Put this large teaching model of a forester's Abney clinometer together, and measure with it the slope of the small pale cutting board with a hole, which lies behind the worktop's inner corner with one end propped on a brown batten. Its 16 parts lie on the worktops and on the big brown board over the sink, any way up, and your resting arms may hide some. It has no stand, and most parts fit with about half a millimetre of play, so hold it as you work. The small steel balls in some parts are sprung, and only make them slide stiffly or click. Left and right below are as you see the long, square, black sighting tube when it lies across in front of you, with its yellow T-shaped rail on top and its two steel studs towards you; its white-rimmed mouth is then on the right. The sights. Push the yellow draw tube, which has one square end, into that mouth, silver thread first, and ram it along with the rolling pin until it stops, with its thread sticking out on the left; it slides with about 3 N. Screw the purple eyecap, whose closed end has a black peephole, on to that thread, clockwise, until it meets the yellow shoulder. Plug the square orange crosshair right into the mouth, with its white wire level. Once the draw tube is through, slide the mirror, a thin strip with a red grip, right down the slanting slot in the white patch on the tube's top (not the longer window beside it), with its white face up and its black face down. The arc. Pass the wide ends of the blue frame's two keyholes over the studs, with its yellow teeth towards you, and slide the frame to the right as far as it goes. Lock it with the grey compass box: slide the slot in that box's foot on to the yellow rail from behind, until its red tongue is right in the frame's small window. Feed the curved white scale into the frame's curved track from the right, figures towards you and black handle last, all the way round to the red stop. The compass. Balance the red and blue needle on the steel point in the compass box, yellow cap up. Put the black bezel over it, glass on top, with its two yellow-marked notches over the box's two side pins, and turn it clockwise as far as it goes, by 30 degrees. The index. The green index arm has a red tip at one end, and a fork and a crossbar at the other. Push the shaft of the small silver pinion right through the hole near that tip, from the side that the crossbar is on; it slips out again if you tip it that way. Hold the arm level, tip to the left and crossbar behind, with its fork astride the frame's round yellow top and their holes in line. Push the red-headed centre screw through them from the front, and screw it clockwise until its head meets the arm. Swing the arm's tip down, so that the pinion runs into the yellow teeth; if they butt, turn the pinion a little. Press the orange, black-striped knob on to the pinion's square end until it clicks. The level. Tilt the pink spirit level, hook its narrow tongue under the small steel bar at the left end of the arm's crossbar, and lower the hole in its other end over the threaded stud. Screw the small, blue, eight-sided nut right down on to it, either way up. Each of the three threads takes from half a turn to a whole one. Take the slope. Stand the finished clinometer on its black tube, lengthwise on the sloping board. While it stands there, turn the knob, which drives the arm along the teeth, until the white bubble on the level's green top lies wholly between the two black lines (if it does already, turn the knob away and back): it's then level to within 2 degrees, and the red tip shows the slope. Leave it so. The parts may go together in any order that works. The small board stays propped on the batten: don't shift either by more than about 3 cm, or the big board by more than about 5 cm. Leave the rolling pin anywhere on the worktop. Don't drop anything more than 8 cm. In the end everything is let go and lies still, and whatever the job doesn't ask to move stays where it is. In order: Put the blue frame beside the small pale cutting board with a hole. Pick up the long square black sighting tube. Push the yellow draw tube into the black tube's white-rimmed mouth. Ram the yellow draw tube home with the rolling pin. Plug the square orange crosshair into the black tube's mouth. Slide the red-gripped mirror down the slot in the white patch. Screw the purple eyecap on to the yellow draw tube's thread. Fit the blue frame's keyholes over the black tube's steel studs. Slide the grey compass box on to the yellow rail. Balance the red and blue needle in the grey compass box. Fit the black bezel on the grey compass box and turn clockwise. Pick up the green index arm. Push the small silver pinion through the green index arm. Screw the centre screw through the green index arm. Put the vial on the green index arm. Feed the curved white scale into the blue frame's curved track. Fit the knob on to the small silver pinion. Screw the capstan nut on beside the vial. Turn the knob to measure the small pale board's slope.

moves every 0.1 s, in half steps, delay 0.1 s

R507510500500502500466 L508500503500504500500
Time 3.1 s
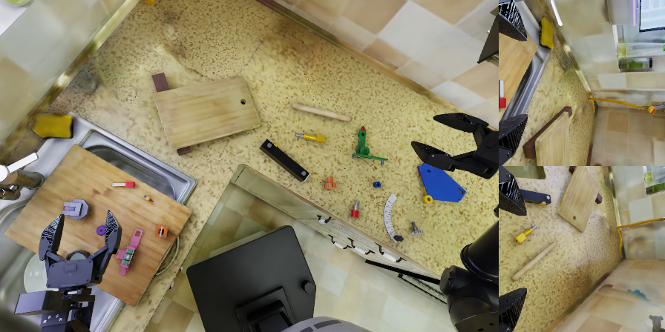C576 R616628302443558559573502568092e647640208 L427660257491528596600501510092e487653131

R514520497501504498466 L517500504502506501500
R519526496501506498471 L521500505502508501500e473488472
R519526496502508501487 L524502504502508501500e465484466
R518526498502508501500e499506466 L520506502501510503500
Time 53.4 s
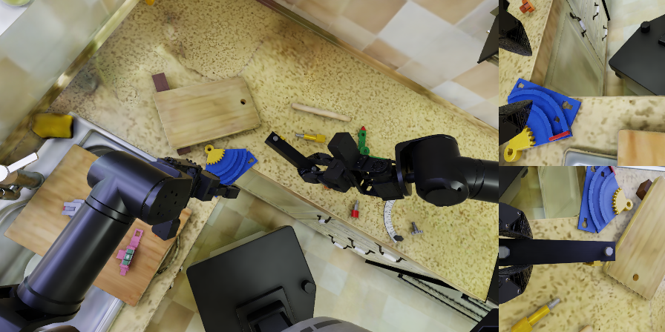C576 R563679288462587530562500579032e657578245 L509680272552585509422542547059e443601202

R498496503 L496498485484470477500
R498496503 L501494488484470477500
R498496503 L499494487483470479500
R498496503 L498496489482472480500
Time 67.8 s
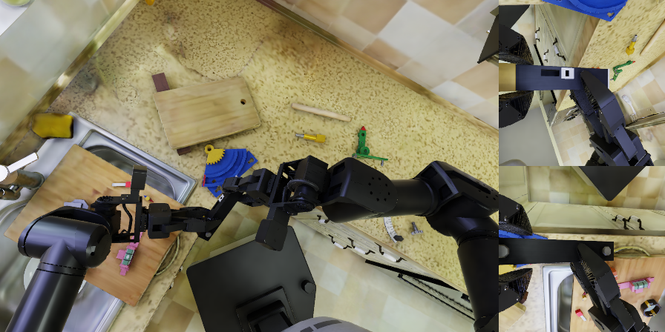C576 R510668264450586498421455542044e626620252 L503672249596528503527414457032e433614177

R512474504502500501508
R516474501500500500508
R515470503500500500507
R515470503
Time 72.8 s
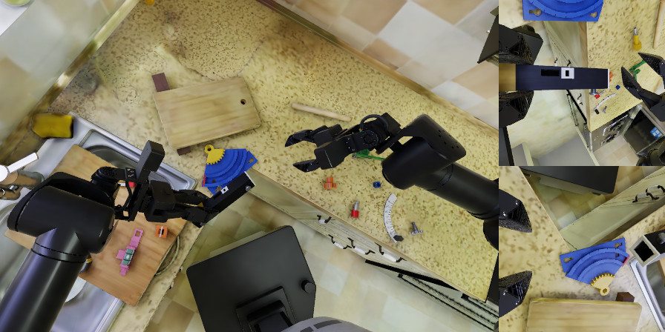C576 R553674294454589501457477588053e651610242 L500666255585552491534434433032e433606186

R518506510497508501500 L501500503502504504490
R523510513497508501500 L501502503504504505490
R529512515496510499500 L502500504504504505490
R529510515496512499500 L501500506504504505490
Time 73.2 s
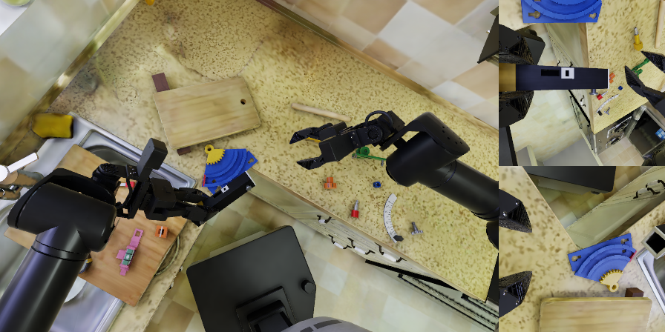C576 R556675296454589501462479590053e652610241 L500666256584554490534435432032e433605187

R526510515496512499500 L501500506505504506490
R527510517496510499500 L501500506505504506490
R529512515496510499500 L501500506503504507490
R519508511497508498500
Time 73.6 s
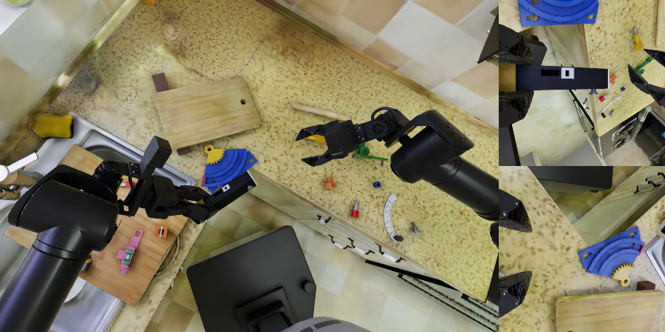C576 R561677299454589502469482593053e653609241 L500665257582557490534439429032e433604187

R519508508497508498500 L501500503502504504490
R519506511497508501500 L498502503504504505490
R527508514497510501500 L501500506504504505490
R529510515496512499500 L501498506504504505490
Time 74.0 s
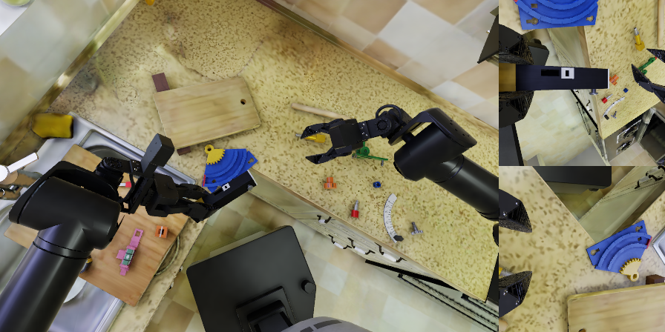C576 R565678301455589502474484595053e654609240 L500665257580559490534441427032e433603188

R527512514496512499500 L501498506504504505490
R529510515496510499500 L501500506503504507490
R530510513496510499500 L502500504504506508490
R530510513496512499500 L501500503505506506490
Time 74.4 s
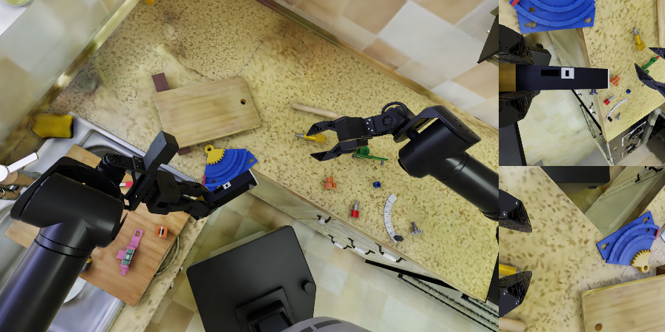C576 R570680303455589503481487597053e655608239 L500664259577562489535444425032e434602190

R528510512496512499500 L499498504504504505490
R530510513496512499500 L498500506504504505490
R530510513496512499500 L501500506503504507490
R530510513496512499500 L501500506503504507490
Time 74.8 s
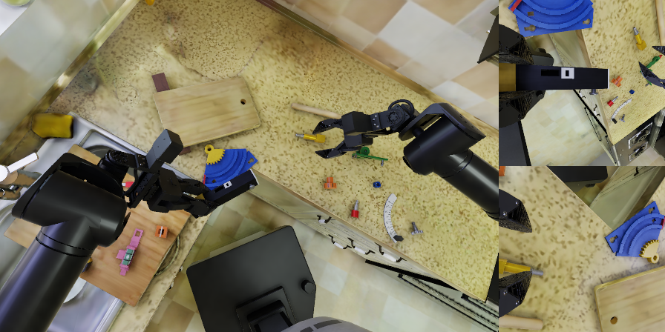C576 R576681306455589503489491599053e656608238 L500664259575565489534447422032e434601191

R530510513497510501500 L501500506504504505490
R528510512497510501500 L499500504504504505490
R528510512496510499500 L499500504504504505490
R526510511497510498500 L501498506504504508490
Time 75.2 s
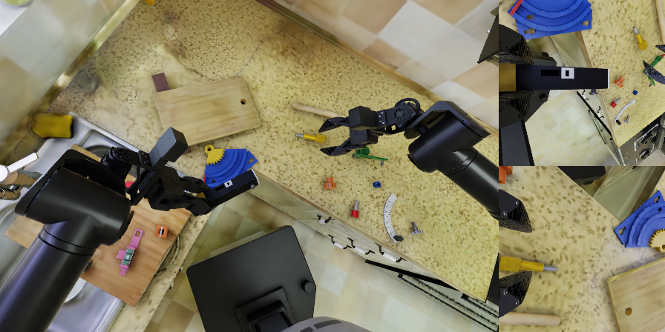C576 R581683308455589504496493600053e657607237 L500663260573568488534450420032e434600192

R525508510497510498500 L499500504503504507490
R522506508497510501500 L499500504504504505490
R522506508497510501500 L499502504
R522508508498508499500 L499500504502502504490
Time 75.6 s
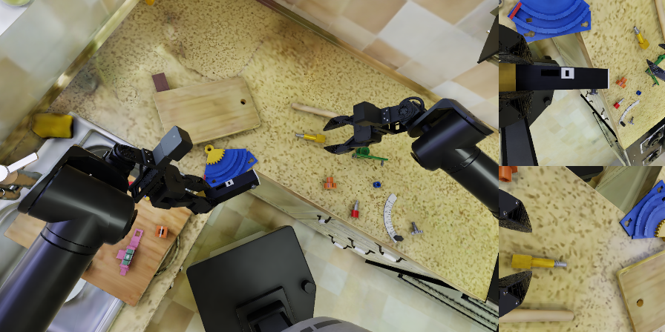C576 R585684310456590505502495600053e658607237 L500662261570570488533453418032e434599193

R517506507498506499500 L498502506504502505490
R517506507497506501500 L499502504504502505490
R515506506 L499502504
R514506505498504499500 L498502503502502504490
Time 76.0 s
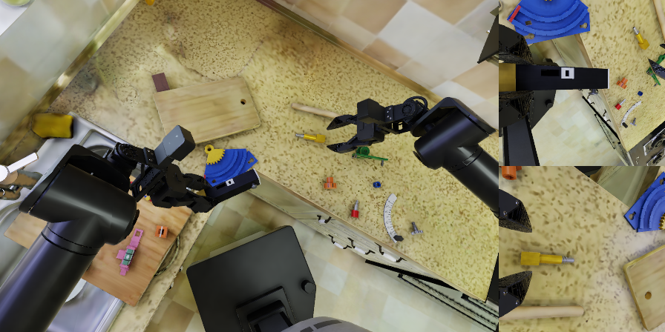C576 R588685312456590506507497600053e658607237 L500662262569571489533455417032e434598193

R511504502 L498502503
R511502502500504500500
R509502504499504502500
R511502502 L499502502501502503490
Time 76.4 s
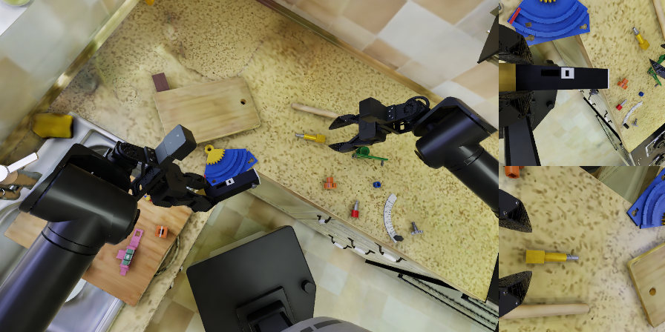C576 R590686312456590506509497600053e658607237 L500662262568572489533456417032e435598193

R509504501498504499500
R506504502 L501500503501502503490
R508502503
R507502505499502502500 L499500502501502503490
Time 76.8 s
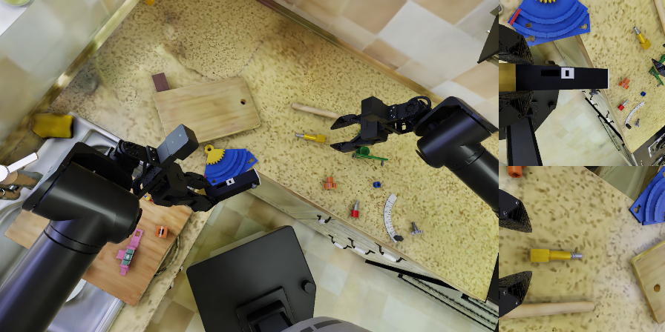C576 R591687313457590506511498599053e658606236 L500662262567573488532456416032e435597194

R508502503499504502500 L499500502
R508502503 L501498503502500501490
R509504501498504499500 L501498503503500502490
R511504502
